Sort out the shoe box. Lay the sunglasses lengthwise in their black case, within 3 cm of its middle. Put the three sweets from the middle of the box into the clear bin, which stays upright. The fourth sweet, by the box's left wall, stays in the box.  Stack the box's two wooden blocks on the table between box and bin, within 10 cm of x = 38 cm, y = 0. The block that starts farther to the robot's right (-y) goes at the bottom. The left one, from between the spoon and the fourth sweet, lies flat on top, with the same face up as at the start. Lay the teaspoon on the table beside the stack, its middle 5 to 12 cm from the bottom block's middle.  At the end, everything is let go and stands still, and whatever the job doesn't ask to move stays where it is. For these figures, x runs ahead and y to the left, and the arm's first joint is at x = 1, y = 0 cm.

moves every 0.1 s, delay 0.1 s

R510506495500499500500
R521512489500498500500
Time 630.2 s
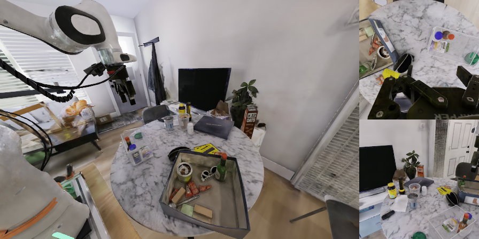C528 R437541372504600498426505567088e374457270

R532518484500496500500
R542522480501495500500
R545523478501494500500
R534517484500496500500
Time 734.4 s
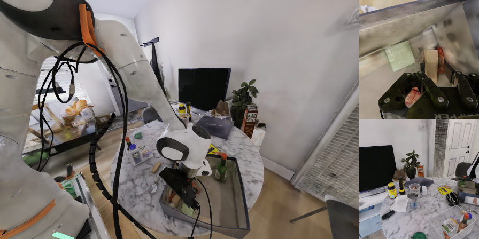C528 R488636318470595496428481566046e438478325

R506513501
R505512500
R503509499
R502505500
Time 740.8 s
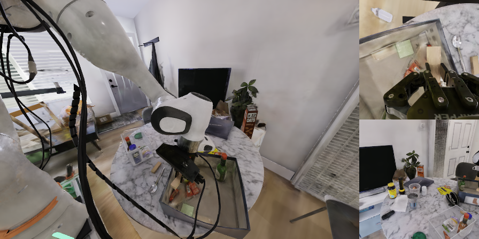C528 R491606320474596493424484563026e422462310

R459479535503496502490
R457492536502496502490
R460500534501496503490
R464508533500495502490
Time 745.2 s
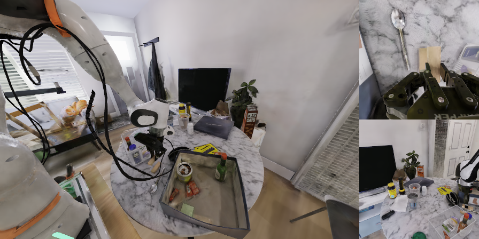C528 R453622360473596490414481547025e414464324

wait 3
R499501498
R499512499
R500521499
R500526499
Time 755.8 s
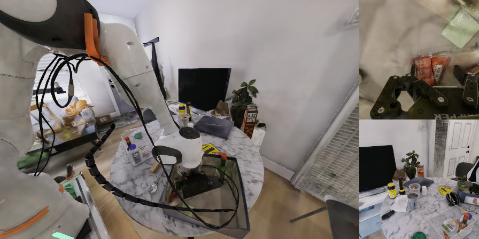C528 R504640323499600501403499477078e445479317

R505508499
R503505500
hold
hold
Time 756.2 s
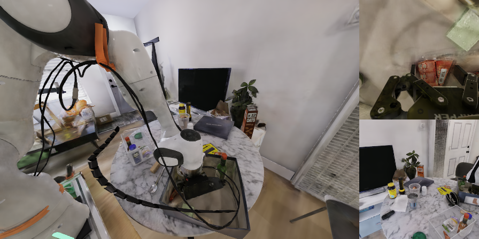C528 R505643322500600500403500476078e447482318

R499497501
R498497500
R498497500
R498497500
R498497500
R498497500
R498497500
R498497500
R498497500
R498498500
R497498500
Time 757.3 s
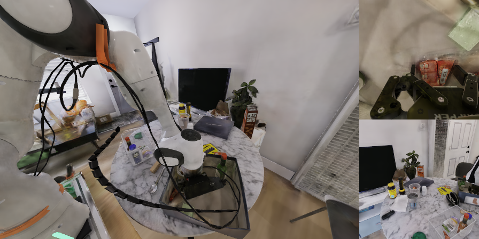C528 R506643323500600500403500476078e447482319

R497499499
R497499499
R498500500
hold
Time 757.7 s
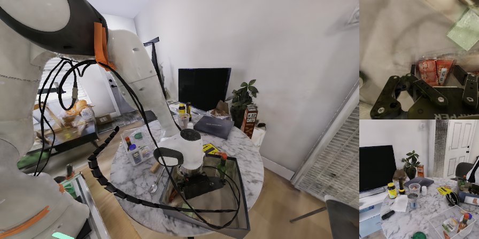C528 R505642322500600500403500476078e446481318

hold
hold
R500499500500499501460
R500499500500499501460
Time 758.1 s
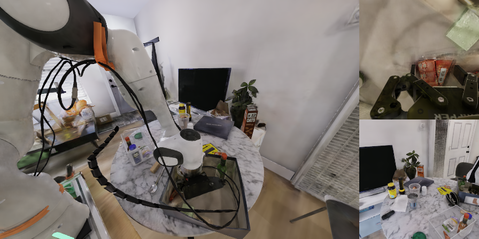C528 R505642322500600500403500476077e446481318

R500498500500500501460
R500498500500500501460
R499500499500500501460
R499501499500500501460
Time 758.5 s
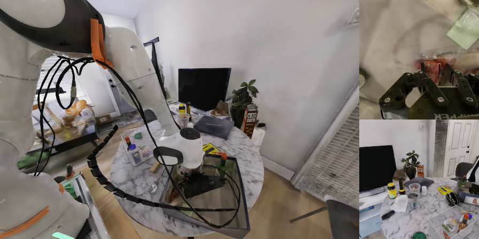C528 R505641323501600500403501476039e446480318

R499502498499500501466
R499503498499500501471
R499503498499500501471
R499503498499500501471
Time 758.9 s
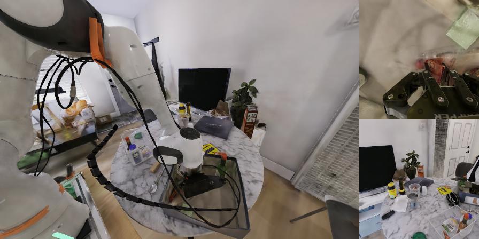C528 R505641323501600500403501476028e445480318

R499503498
R499503498
R499503498
R499503498
R499503498
R499503498
R499498498
R499494498
R501482494
R502471491
R505457485
R506448481
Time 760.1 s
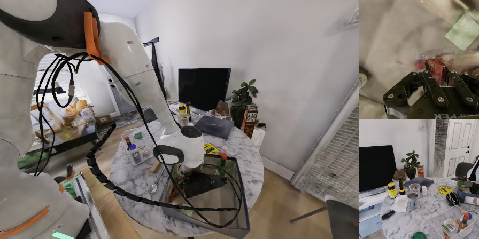C528 R506638321500600500403500476027e444478317

R503457485
R500471491
R497485496
R496495499
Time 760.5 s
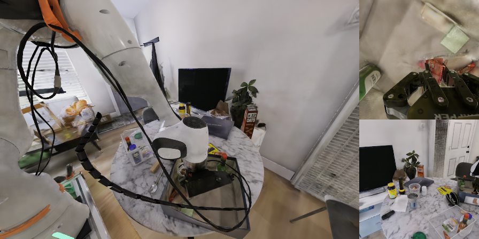C528 R508627317500600501403500476027e438472313

R497498499
R499498499
R501498498
R502497498
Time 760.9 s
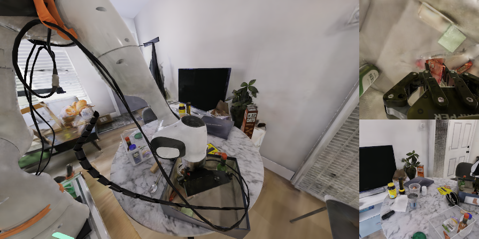C528 R507627317500600500403500476027e437471313

R502498499
R501498500
hold
hold
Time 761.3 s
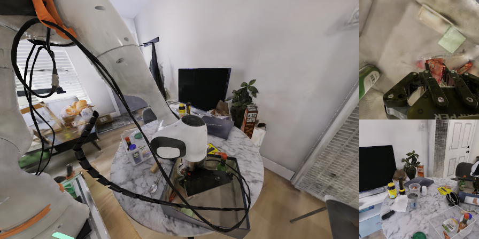C528 R507626317500600499403500476027e437471313

hold
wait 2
R498488501501498500490
R497476503501496500490
R488459510501492500490
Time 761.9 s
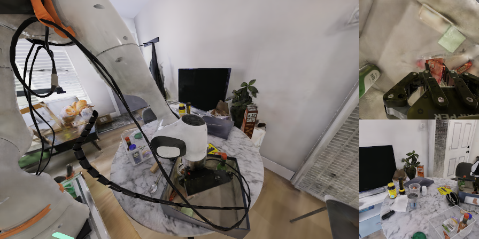C528 R507625317500600499403500475027e435470312

R479447518501490500490
R465443529502488500490
R455444537503487500490
R453454536503487500490
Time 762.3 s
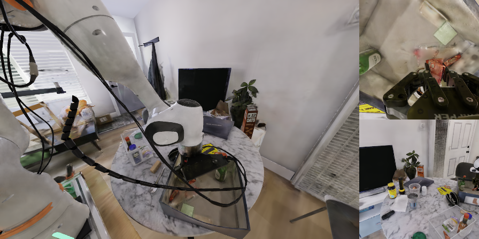C528 R502612322499600499406499465027e426463307

R455463533503488500490
R459471529502489500490
R472481519502492500490
R474484521502492499490
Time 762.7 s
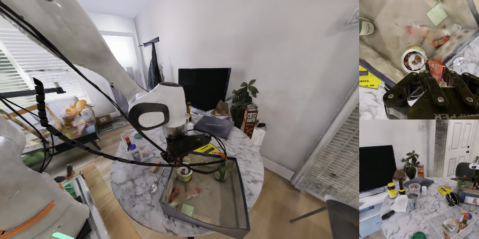C528 R490601333498600500411499454027e413456299

R473485524502491499490
R469484529501490500490
R476486525501492500490
R475486526501491499490
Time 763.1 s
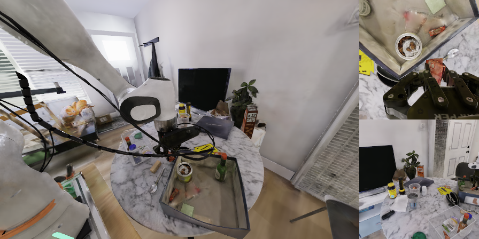C528 R481598339498600501416499446027e407454295

R474486527502491499490
R469486530502489499490
R475489524501492500490
R474489525501491500490
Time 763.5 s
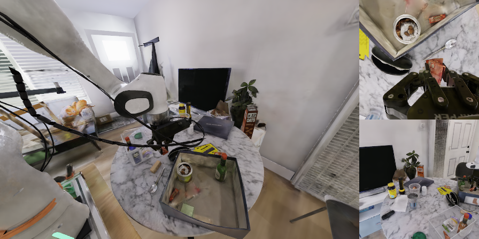C528 R473595347497600502422499438027e403454292

R473490527501490500490
R469490531501489499490
R476492526501491499490
R474492527502491499490
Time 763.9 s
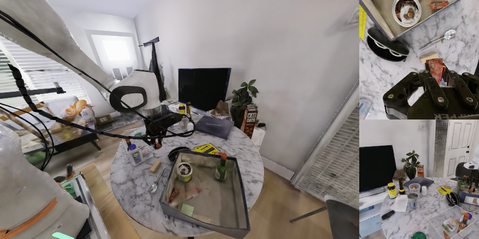C528 R464592354497600502428499430027e399453290

R472493528502490500490
R468493532502489500490
R474494526501491501490
R472495528502491501490
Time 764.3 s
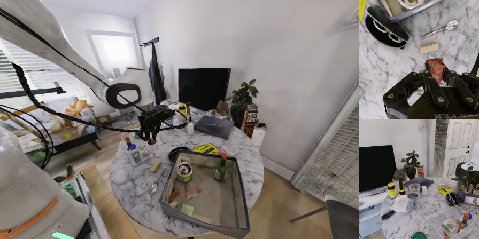C528 R456591361497600501436499423027e398453289

R470496530502491501490
R466496535502490502490
R472497530502492502490
R471497532502492502490
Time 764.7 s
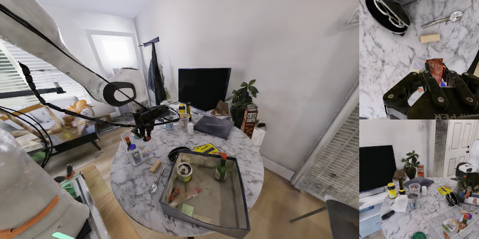C528 R447590368497600501444499417027e396453290

R471498535502492502490
R467499540502490502490
R474499535502492502490
R473503536502492503490
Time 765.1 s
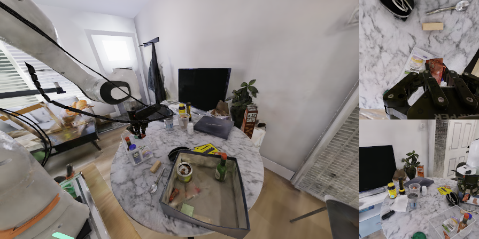C528 R438590374497600501452500412027e396453291

R472506538501492503490
R468508543501490503490
R474508538501492503490
R473511539501491503490
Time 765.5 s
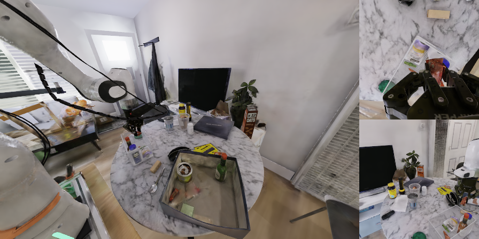C528 R430590381496600501460500408027e396453294

R472513541501491503490
R467515545502490503490
R474514539502492503490
R473518540502491503490
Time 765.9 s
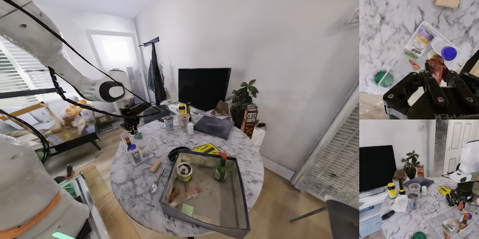C528 R422592388496600500468499405027e396454299

R473522541502491503490
R469525545503490503490
R474522540503492503490
R474529538503492504490
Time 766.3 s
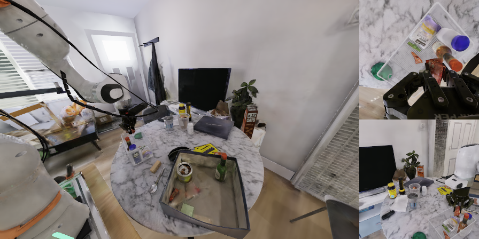C528 R414595395495600499476498403027e397455307

R475534538502492504490
R475537537502492504490
R478545534502492504490
R482551530503492504490
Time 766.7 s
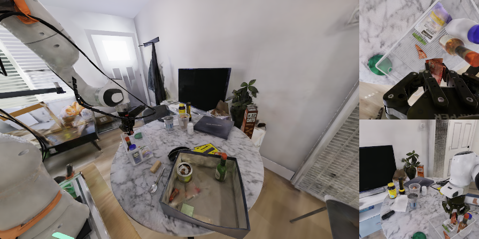C528 R408602401494600499483498401027e398458316

R487550526503493503490
R491553522502495503490
R494552519502497503490
R495550518502498503490
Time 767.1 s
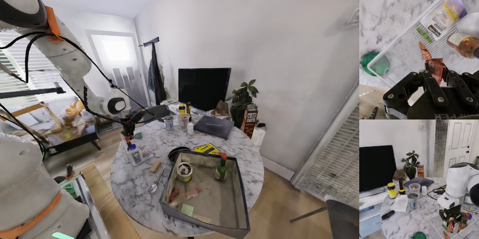C528 R405615403493600499489498401027e400463327

R496546517503498502490
R496533517503498502490
R497529516503498502490
R497525516503499502490
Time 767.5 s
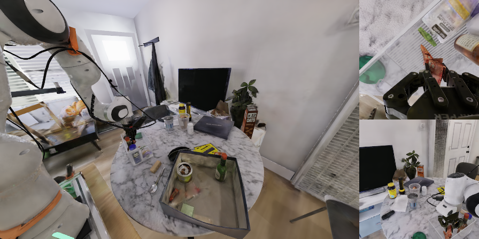C528 R405625404493600498489498401027e402469336

R497523515503499502490
R497523514503499502490
R497522513502499502490
R498521513502499501490
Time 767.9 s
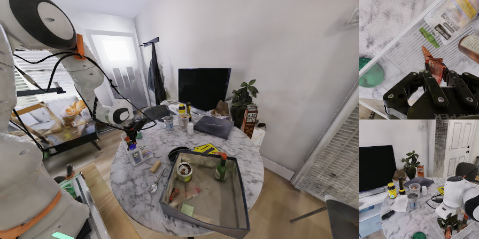C528 R405629404493600498489498401027e403471339

R498520513503499501490
R498520513503498501490
R498518512503498501490
R498516512503498501490
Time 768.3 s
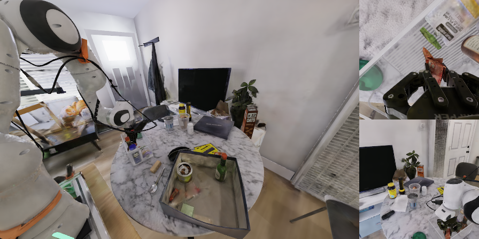C528 R405632405492600498489498401027e404473341

R498513512503498501490
R499511512502498501490
R499510512502499501490
R499509512502499501490
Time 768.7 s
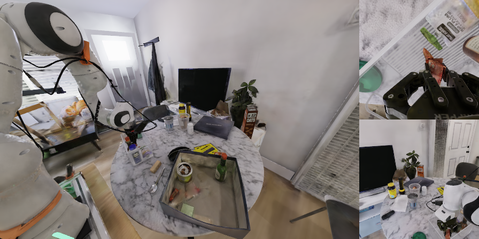C528 R404633405492600499489498401027e404474342

R498509510
R498507507
R498505504
R499501501
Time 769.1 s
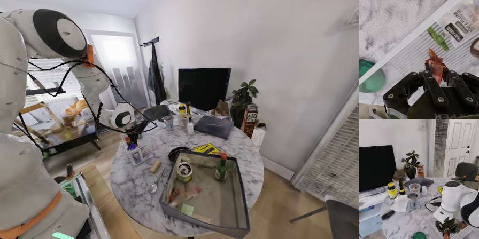C528 R404636408492600500491499400027e405476344

hold
R500497499
R500497499
R500497499
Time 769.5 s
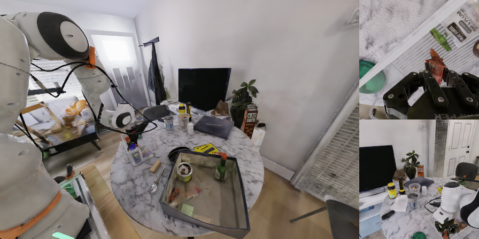C528 R404636408492600500491499400027e405477345

R500497499
R500497499
R500497499
R500497499
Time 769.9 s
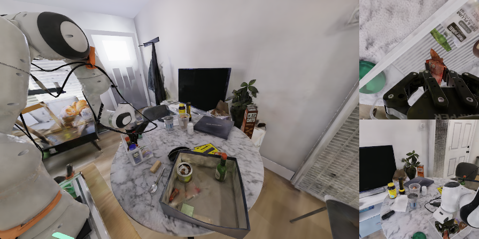C528 R404636408492600500490499400027e405477345

R500497498
R500498498
R500498497
R499499497
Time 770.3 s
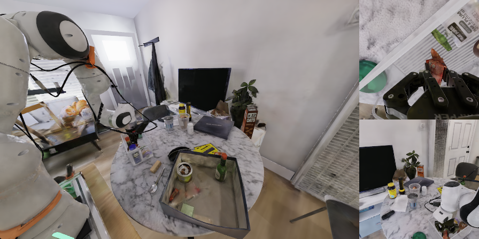C528 R404636409492600501490500400027e405477345

R499500497
R499500496
R499500497
R500499498
hold
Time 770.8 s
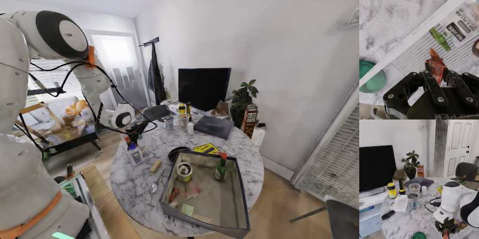C528 R404636408492600500490500400027e405477345

hold
hold
hold
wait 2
R500501499500500500514
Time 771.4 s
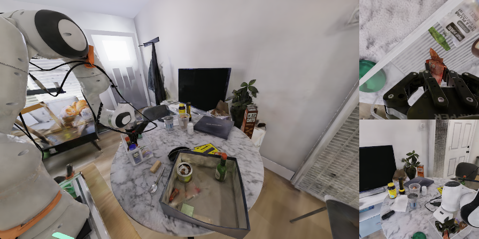C528 R404636408492600501490500400027e405476344

R500501499500500500510
R500501500500500500510
hold
hold
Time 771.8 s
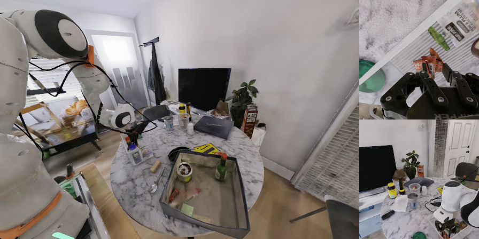C528 R404636408492600500490500400037e405476344

hold
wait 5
R500488500
R500475500
R501461500500505500500
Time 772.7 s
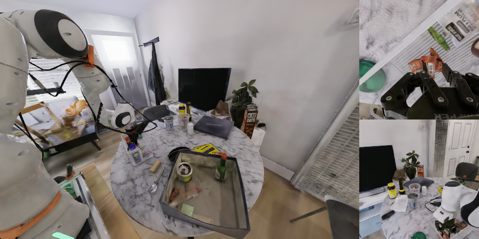C528 R404635408492600501490500400037e405475343

R502450497500510500500
R506447494500518499500
R508448490499523499500
R512453488499527499500
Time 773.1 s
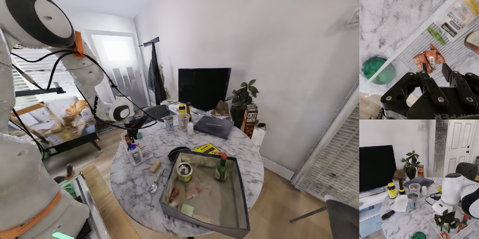C528 R405623409492600502481500402037e403469336

R516458486499528499500
R518462486499529499500
R518465487499529499500
R517467488499529499500
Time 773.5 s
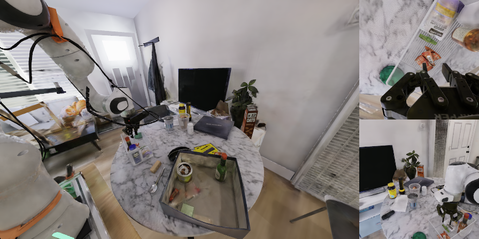C528 R410611407493600504456500410037e401462326

R517468488499529499500
R517469489498529499500
R517470489498529498500
R518471489498528498500
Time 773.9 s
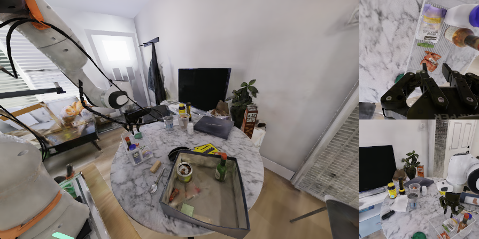C528 R416602405494600504433499426037e400459318

R519472489498528498500
R521473488498528498500
R522473488498528497500
R524474488498528497500
